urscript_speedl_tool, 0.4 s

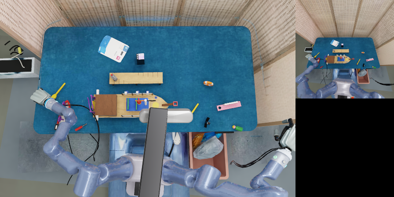R 613 1063 47, -21 81 54, 59 -34 73, 38, tips -34 80 132, -33 139 133, -28 83 92, -42 84 79, -72 98 93. L -608 1364 235, 6 100 7, -80 0 60, 39, tips 18 78 125, 15 138 128, 15 85 84, 29 85 71, 58 99 87. Camera 1422, 0 99 17, 100 0 0

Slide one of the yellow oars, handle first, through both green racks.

speedl(in_tool([0.000, 0.000, 0.000, 0.00, 0.00, 0.00]), a=5) # right
rq_move(134) # right
set_thumb([0.000, 0.000, 0.000]) # right
set_index([0.000, 0.000, 0.000]) # right
set_middle([0.000, 0.000, 0.000]) # right
set_ring([0.000, 0.000, 0.000]) # right
set_little([0.000, 0.000, 0.000]) # right
speedl(in_tool([0.000, 0.001, 0.052, 0.00, 0.00, 0.00]), a=5) # left
rq_move(130) # left
set_thumb([0.000, 0.000, 0.000]) # left
set_index([0.000, 0.000, 0.000]) # left
set_middle([0.000, 0.000, 0.000]) # left
set_ring([0.000, 0.000, 0.000]) # left
set_little([0.000, 0.000, 0.000]) # left
